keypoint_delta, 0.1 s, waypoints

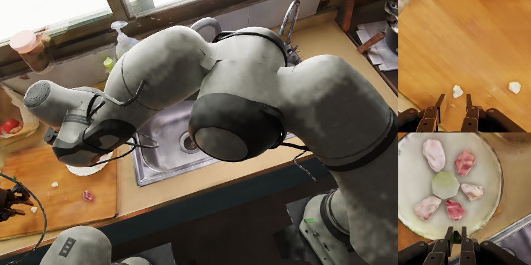R -419 731 329, -6 99 8, 22 -6 97, 14. L -670 748 133, 0 100 0, 61 0 79, 33. Camera 807, -11 89 44, 99 12 0

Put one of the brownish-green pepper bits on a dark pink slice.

R470502500504500514498501486 L500500500503500503497500497
